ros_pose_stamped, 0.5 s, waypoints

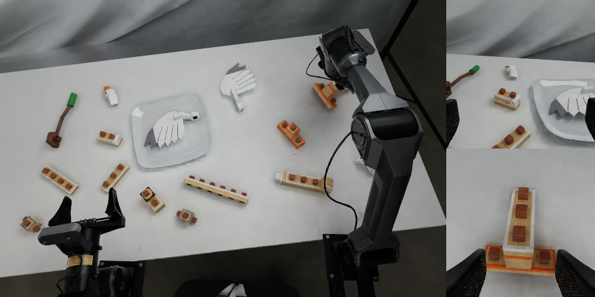R 480 -366 108, 19 -33 -92, -92 -39 -5, 56. L 180 306 193, 99 4 -16, 4 -100 5, 100. Camera -20 -13 840, 40 1 -92, -11 -99 -6
right_pose: {position: {x: 0.4796, y: -0.3660, z: 0.1078}, orientation: {x: 0.814, y: -0.547, z: 0.173, w: 0.088}}
right_gripper: {position: 0.0561}
left_pose: {position: {x: 0.1804, y: 0.3062, z: 0.1933}, orientation: {x: 0.761, y: 0.031, z: 0.648, w: 0.003}}
left_gripper: {position: 0.0998}

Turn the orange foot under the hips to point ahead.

right_pose: {position: {x: 0.4931, y: -0.3935, z: 0.0408}, orientation: {x: 0.800, y: -0.566, z: 0.161, w: 0.114}}
right_gripper: {position: 0.0560}
